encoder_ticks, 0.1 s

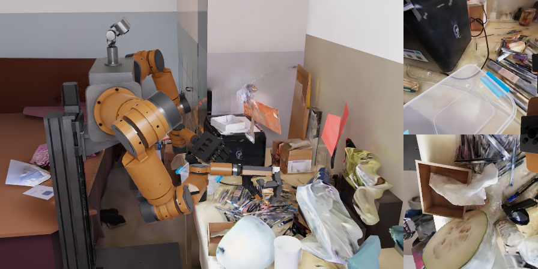R joints 119 -100 38 58 -70 -80 -104, 508 -261 156, 5 -22 -97, -74 64 -18, 36, tips -96 -77 145, -94 -112 148, -70 -129 147, -37 -90 43, -19 -109 34. L joints -104 -79 -34 87 -103 19 -58, 366 54 138, 40 24 -88, 84 -49 24, 15, tips -98 82 141, -80 93 141, -56 108 137, -37 90 42, -18 109 36. Camera 32 -1706 984, 13 93 -34, 99 -14 0
3405,912,2477,2705,1257,1143,866,36,-96,-77,145,-94,-112,148,-70,-129,147,-37,-90,43,-19,-109,34,861,1155,1659,3034,876,2260,1388,15,-98,82,141,-80,93,141,-56,108,137,-37,90,42,-18,109,36

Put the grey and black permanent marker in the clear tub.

3418,943,2451,2576,1252,1215,999,34,-96,-78,145,-94,-112,148,-70,-129,146,-37,-90,43,-19,-109,34,797,1092,1624,2870,1068,2177,1218,14,-97,82,141,-81,94,141,-57,108,137,-37,91,42,-18,109,36
